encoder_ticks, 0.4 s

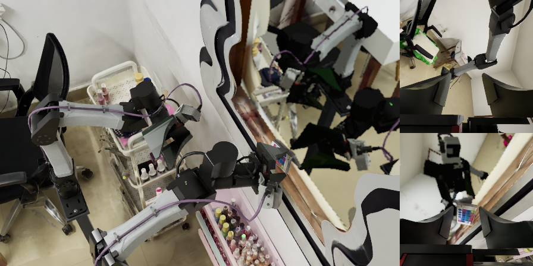R joints 7 99 114 -21 23 63, 523 -206 560, 95 -28 -11, -23 -45 -86, 63. L joints -12 89 67 37 82 -80, 287 -7 463, -6 -100 4, -41 6 91, 75. Camera 91 -630 1475, 26 53 -81, 90 -44 0
2124,3175,3340,1805,2311,2761,63,1912,3063,2813,2470,2975,1133,75

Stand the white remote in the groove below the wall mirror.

2102,3171,3335,1806,2290,2758,62,1912,3063,2813,2470,2975,1133,76
